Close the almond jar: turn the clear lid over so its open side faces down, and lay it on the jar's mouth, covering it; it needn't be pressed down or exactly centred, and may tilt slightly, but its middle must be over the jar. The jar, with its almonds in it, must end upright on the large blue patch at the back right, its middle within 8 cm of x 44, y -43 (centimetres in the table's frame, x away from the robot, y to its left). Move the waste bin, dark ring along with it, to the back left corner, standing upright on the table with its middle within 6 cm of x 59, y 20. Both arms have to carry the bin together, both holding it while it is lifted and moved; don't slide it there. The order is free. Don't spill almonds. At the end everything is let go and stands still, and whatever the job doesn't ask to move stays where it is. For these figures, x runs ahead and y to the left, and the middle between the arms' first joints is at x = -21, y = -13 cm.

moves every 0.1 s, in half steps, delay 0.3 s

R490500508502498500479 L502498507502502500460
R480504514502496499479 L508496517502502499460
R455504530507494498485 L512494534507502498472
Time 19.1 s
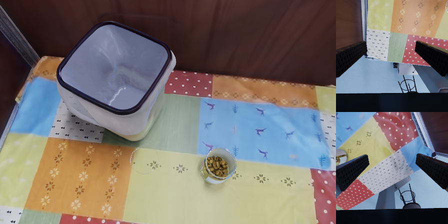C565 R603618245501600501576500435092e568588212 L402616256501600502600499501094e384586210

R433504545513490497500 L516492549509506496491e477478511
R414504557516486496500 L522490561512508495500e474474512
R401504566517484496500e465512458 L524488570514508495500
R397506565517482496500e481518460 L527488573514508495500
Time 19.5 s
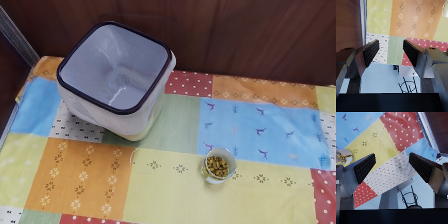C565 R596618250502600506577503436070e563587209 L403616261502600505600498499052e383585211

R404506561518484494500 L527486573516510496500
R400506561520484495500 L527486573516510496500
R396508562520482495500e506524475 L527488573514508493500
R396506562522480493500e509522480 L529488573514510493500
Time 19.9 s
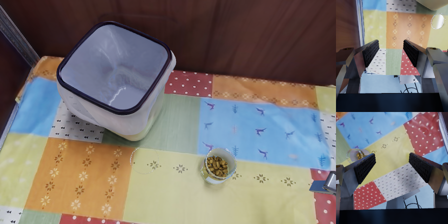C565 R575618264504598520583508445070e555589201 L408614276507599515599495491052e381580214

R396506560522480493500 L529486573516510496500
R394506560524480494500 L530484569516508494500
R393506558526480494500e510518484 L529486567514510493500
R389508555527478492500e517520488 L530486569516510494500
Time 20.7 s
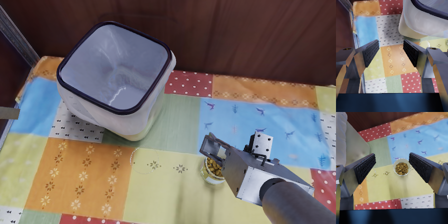C565 R529618292501583556595516474070e555595192 L419610307518592535596492473052e382575219

R396510528538470489500 L539490566514510493500
R402510514540470489500 L545496561512508495500
R406510503544468490500e559532494 L550502556511506497500
R426512492539472491500e565528502 L550506546509506496500
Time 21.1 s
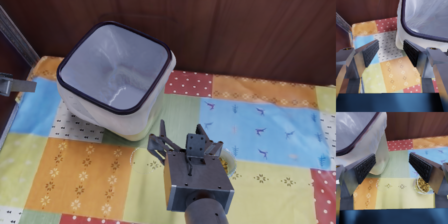C565 R504618301493565575599514497070e560600190 L425608322525586544593492464052e384574221

R446514486532476489500 L547508536507504496500
R466510487520482493500 L533504525
R480510489514488495500 L521502516502502499500
R492510492507496498500 L513498507
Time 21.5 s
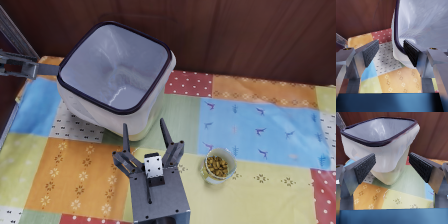C565 R486619302479541589598505521070e570606188 L435609333530582549591492458052e389573223

R499510496 L506496501
R501508496e506500508 L504496501
R501508496e506500508 L504498501
R500508498 L504496501
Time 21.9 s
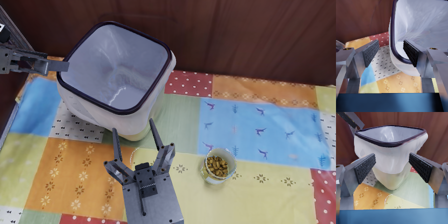C565 R482618301474533591596501527070e575608187 L438610335531581550590493457052e391572224

R500508498 L504496501
R500504498
hold
hold
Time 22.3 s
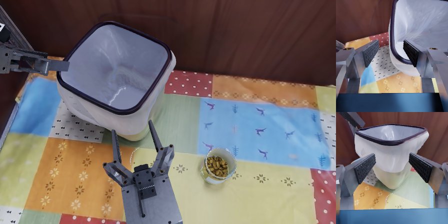C565 R482619300474533591596501528070e575607188 L438610335531581550590493457052e391572224

R499502504 L505508505
R497502505 L510516511
R497502514 L515536522
R495502521 L522552534
R492502525e500488531 L529564540
R491504527e499486535 L530570545
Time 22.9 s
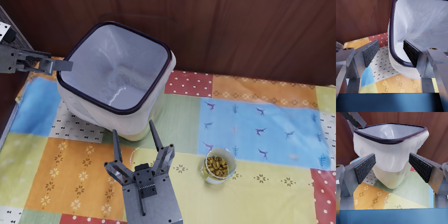C565 R482620301474534591596500528070e575607189 L440613337531581550590492457052e393572224

R493502527 L527564542
R494502523 L526556537
R496500516 L518538525
R496500509 L513522516
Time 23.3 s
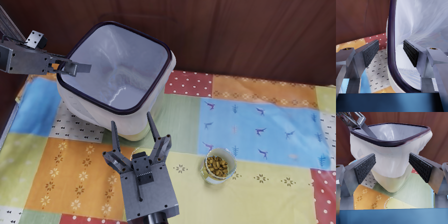C565 R481621306474534591596500527070e574605194 L445627346531581550590492457052e399570227

R497500503 L504512507
Re506498510
Re506498510
hold
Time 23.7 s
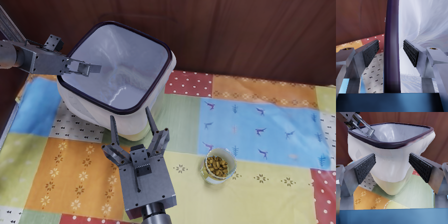C565 R480621309474534591596500528070e573604196 L448634351531581551590493457052e404566229

hold
hold
L500500500500500500460
L500500500500500500460
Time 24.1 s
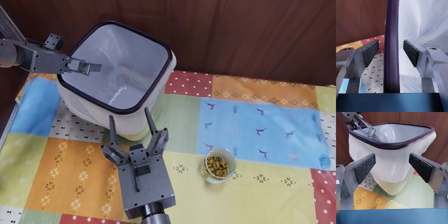C565 R479621309474533590596501528070e574603197 L449634352531581551590493457052e405566230

L500498502500500500461
L500500500500500500481
L500500500500500500493
L500500500500500500493
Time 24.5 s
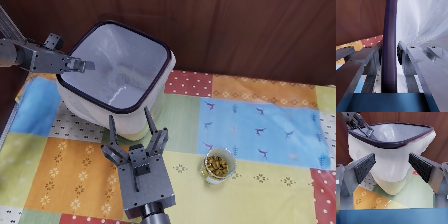C565 R479621309474534590596501528070e574603197 L449634352531580551590492457014e405566230

L500498500500500500493
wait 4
R498498516500500500495
R499496531500500500495
R496496524500500500494
R496500517500500500494
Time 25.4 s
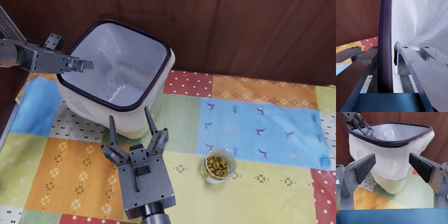C565 R479621310474534590596501528070e573603197 L449634352531580551590492457008e405566230

R498498508500500500495
R500498502500500500495
R500498502500500500507
hold
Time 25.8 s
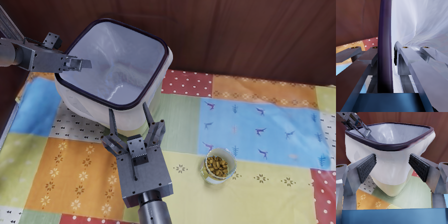C565 R478621313473534590596501528066e572601200 L447634352530580551590493458008e404566230

hold
hold
hold
hold
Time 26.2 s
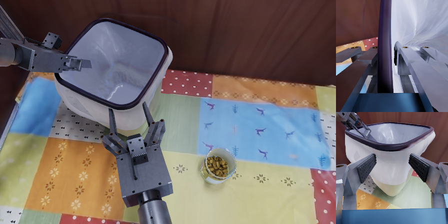C565 R478621314473534590596501528066e572601200 L447634352530580551591493458008e404566230

R500486500 L502490499
R502474499 L502478499
R502466499 L504470499
R500464498 L504466499
R500472498 L502472500
R500478498e508492518 L502482500
R500490500e508494517 L502492500
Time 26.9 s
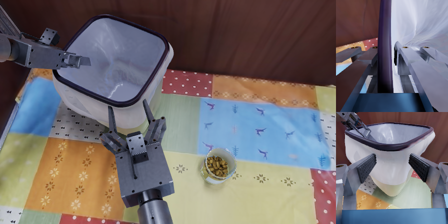C565 R479617313474535590596500528066e572601201 L448629352530581551591492458008e404565230

R501496502
hold
hold
R491500502500496500500 L488498499502498500493
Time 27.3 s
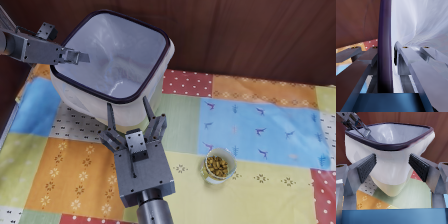C565 R479614313474535590596500528066e573599203 L448626352531581550590492458008e404564230

R482500506 L476498498502496500493
R463500509500490500500 L448504495500490500493
R443496513502482500500 L425502496500484500493
R434496518502480500500 L411502494500482500493
R427498519500480500500 L403502494500480500493
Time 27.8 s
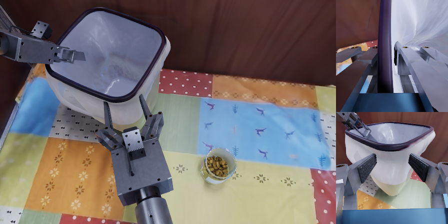C565 R476613314471535589595501531065e572598205 L444625352529580552592493460008e401566229

R423498520500478500500 L397504491500478500493
R422498524500478500500 L395502492500478500493
R424502522500478500500 L403508492500480500493
R427506519500480502500 L411512494500482500493
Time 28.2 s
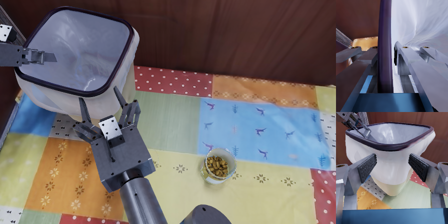C565 R461613318458534584589501545065e570593210 L424625351521580556596493475008e393571225

R442514516500484502500e461476500 L429522495500486500493
R456526512500488500500e461484490 L448528495500488500493
R472530505 L470528497500494502493
R483522502 L486526499
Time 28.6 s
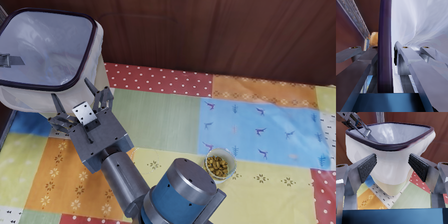C565 R445615322445534576581500559065e564585216 L404627349512580559599492490008e386574221

R493516502 L496516501
R498508500 L500508500
L502504500
hold
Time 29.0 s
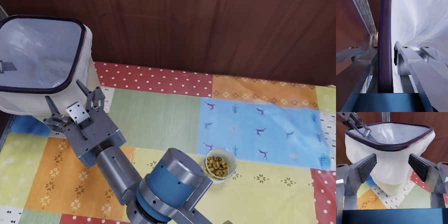C565 R440620323442534574579500562065e559583215 L397633348509580559600493494008e385576219

hold
hold
hold
R500498498500498500528 L502500500500500500540
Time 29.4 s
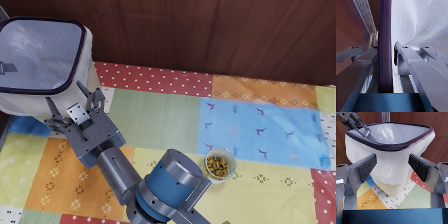C565 R440621323442534574579500562065e558583214 L397634348509580559600493494008e385577219

R503498497500498500528 L502500500500500500540
R519492490500500500520 L500496500500500498540
R530488481500500500505 L498494500500500500540
R553490470502502500500e554554474 L499472498500498500540
R572496460502504500500e567566461 L499448498500498500532
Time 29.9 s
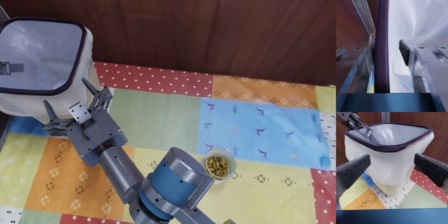C565 R441620323442534574578500562089e561584214 L398634348510580559599493493041e385576219

R588510452500508502500 L499422498500500500516
R601524451500510500500 L497400495500500500506
R607534451502512500500 L515402489502504500500
R607538451504514501500 L533416484502508500500
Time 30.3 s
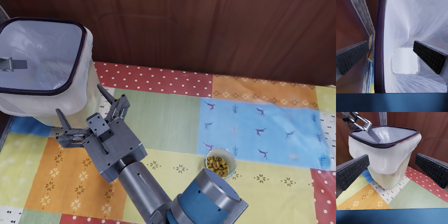C565 R453618316443533576580500560091e572595209 L399626347510580558599493493090e384575220

R610540449504514501500 L563448472500516502500
R609542445502514500500 L585472466501522504500
R611542445500518500500 L603490460501528504500
R611544443500520500500 L616500455499530504500
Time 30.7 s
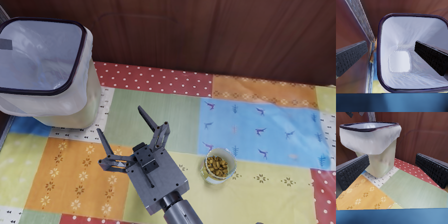C565 R476623306451530582586500552091e586608192 L404606345513580559599493488092e383570223

R609544445502520499500 L617502453500530502500
R607544444500522498500 L615504455501530502500
R605546442500524498500e501498372 L615506455501530504500
R603544443500524498500e496488377 L617506453501530504500
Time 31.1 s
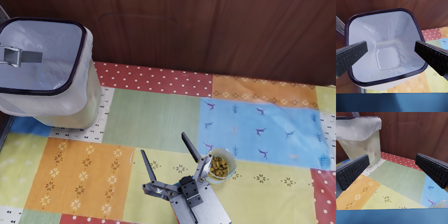C565 R500632295463528588592501539091e596614170 L426604336522580555594497467092e387572223

R600546440500522500500 L603524450507530498500
R595546441500520500500 L590542446511532490500
R574556444501516496500 L567566445517530484500
R553566443501512496500 L548588442520530478500
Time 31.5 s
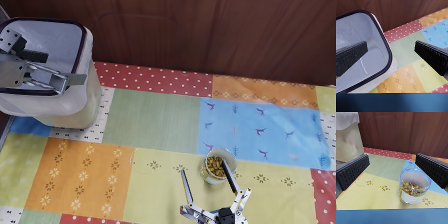C565 R523641284480528594598501521091e598614145 L452606326533580551584500446092e392577221

R531564450 L537606435521530474500
R511562457 L533608436522526470500
R503544470 L525608432519516472500
R501526482 L515604432517506475500
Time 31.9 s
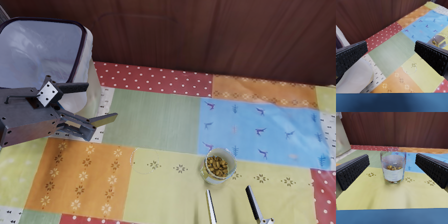C565 R538652273491526596600502509091e599611132 L467621313555567550567500425092e388593205

R502512492 L506608425514494477500
L497606423514482479500
L493596428511480482500
L494582441506482483500
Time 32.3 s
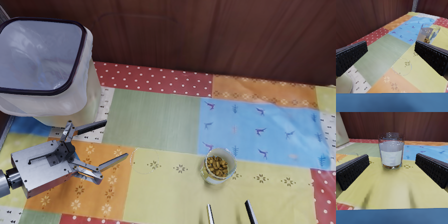C565 R539661267491527596600501509091e602611131 L472642299572546552558502418092e384606179

L494558459503486488500
L497536472500490490500
L499516487
L501504496
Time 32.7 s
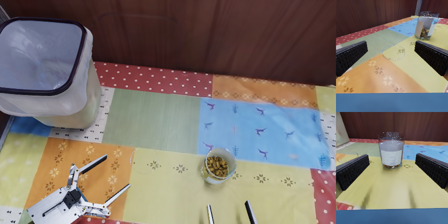C565 R539661267491527596600500510091e602611131 L471662286570532564567502426092e387611156

hold
hold
R498506510 L506506508
R497510520 L513512516
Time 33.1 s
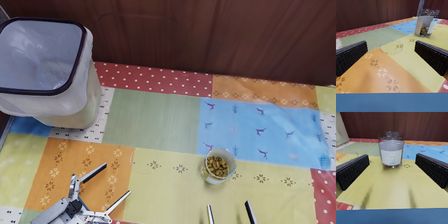C565 R539661266491527596600500510091e602611132 L470665283569530566569501428092e390612152

R496522540 L528522530
R494530558 L541530543
R493532568 L546532549
R492532574 L543532550
R492530564 L539522541
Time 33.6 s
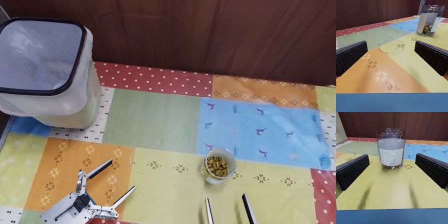C565 R538665273491527596600500510091e600612137 L475669287568530566569501428092e395613157

R492520556 L533520533
R492514548 L526512527
R494508542 L523508522
R497504530 L516506517
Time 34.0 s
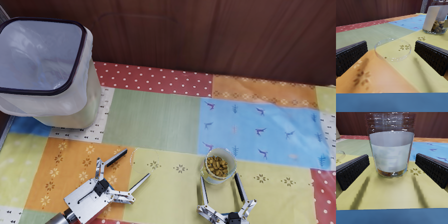C565 R537672287491527596600500509091e596615150 L483676297568530566569501428092e405613168

R498502518 L508500510
R498502508 L503500503
hold
Le489500501
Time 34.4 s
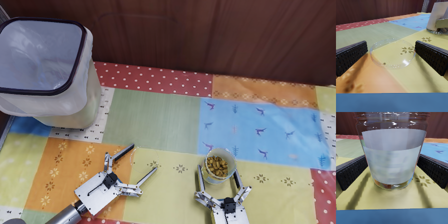C565 R536674294491526596600500510091e593615157 L487678301568530567570501428092e410612174

Le489500501
hold
hold
hold
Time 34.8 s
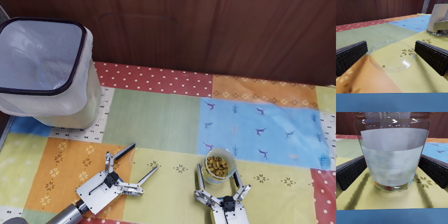C565 R536674295491527596600500510091e593615158 L488677301568529567570500428092e410612175

hold
R500500500500500500495 L500500500500500500495
R500500500500500500495 L500500500500500500495
R500500500500500500489 L500500500500500500489
R500500500500500500489 L500500502500500500489
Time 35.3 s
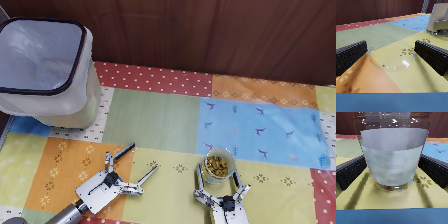C565 R536674295491527596600500510091e593615158 L488677301568529567570500428092e410612175

R500500500500500500489 L500500500500500500489
R500500500500500500489 L500500500500500500495
R500500500500500500495 L500502500500500500495
R500500500500500500495 L500500500500500500495
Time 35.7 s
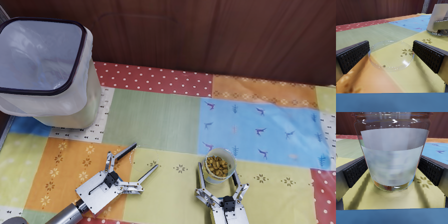C565 R536674295491527596600500510084e593615158 L488677301568529567570500428086e410612175

R500488500500500500495 L497494497500500500505
R500478500500500500505 L493488494
R496464499500498502500 L487478486497500497500
R492452498 L481472477494498492500
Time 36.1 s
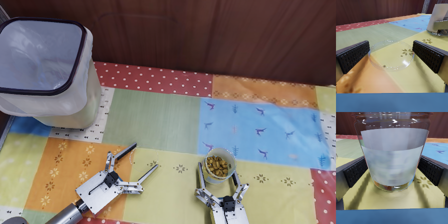C565 R536674295491527596600500510083e593615158 L487677302568529567570500428086e409612175

R479450495499492506500 L477470467482496475500
R465450493499484506500 L477468459469494459500
R455462489498480508500 L480470456455492441500
R447468489500480510500 L479470453444492428500
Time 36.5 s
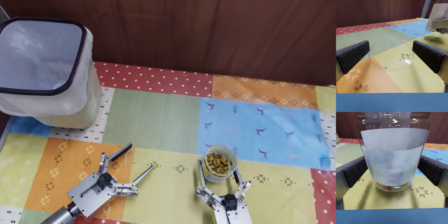C565 R534665295488527596599500512083e594615154 L485671298570528566570492430086e403613170

R447474489500478508500 L480464456438494427500
R447472489500476506500 L481462460438496429500
R445472488498478508500 L484456465437500431500e481496495
R447472489498478508500 L485450467435504430500e482496498
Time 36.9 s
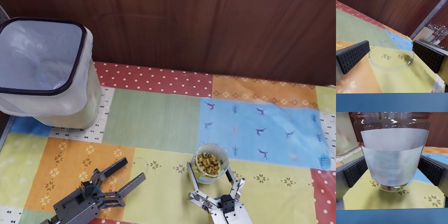C565 R524658293473527592596505527083e599615153 L481664288577517562556436448086e397613165

R447470491500476508500 L487444470435508432500
R447472489500476508500 L488438472432510433500
R447472489499478506500 L487432478429512437500
R449472491500478506500 L491430479431516437500
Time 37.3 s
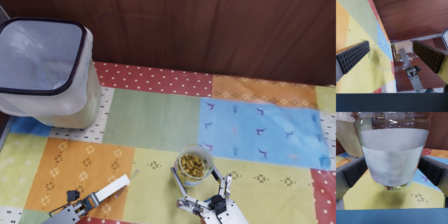C565 R511652290455525586589511543083e610615162 L477655280583503556509401493086e391612164

R449472491500476508500 L492424483431520439500
R445470490500476506500 L493420486428524441500
R452472492500480506500 L494412490430526443500e473486518
R458476494499482506500 L496408493429528445500e477486517
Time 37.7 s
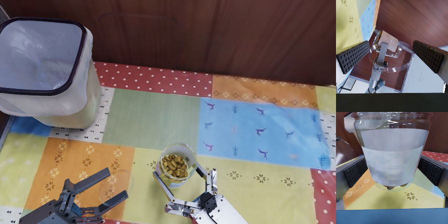C565 R499645287439522576580515559083e618612176 L475640275587489549464420547086e383609166

R470482495499488504500 L510420500443524457500
R484488498501492502500e500494516 L523434508454520468500
R492496498 L532454514472512481500
L537472518490506491500
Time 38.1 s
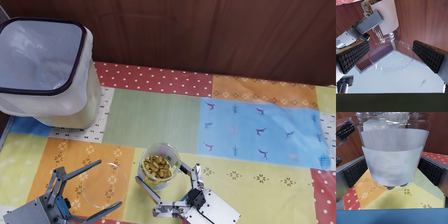C565 R489639286428519566569519570083e623607189 L474621273588476541454477586086e377606171

L530486514495502495500
L520492511
L509496506
hold
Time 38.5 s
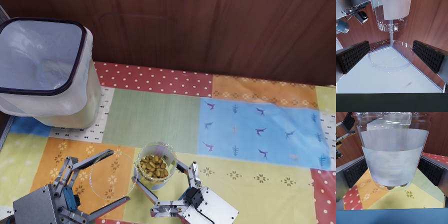C565 R488639285426519564567519572083e623606191 L481612276588471538460499592086e377605176

hold
hold
L509504504
L519508507
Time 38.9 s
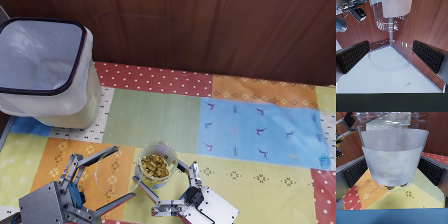C565 R488639285426519565567519572083e623606191 L483612277588471538460500592086e379605177

L535514515
L548520522
L550520523
L548516520
L539512516
